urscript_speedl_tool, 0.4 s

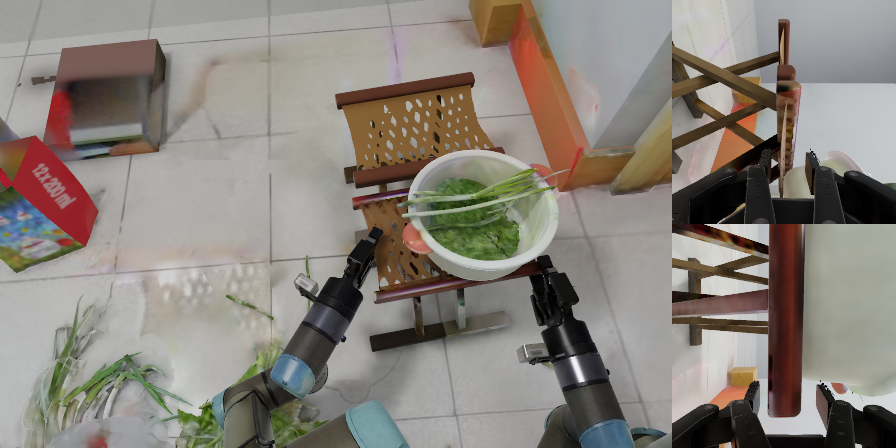R 337 895 376, -17 -2 98, 0 -100 -2, 54. L 39 900 443, 50 -3 87, 0 -100 -3, 35. Camera 1213, -4 88 47, 100 4 0

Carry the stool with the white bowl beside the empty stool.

speedl(in_tool([0.000, 0.000, 0.000, 0.00, 0.00, 0.00]), a=5) # right
rq_move(96) # right
speedl(in_tool([0.000, 0.000, 0.000, 0.00, 0.00, 0.00]), a=5) # left
rq_move(141) # left
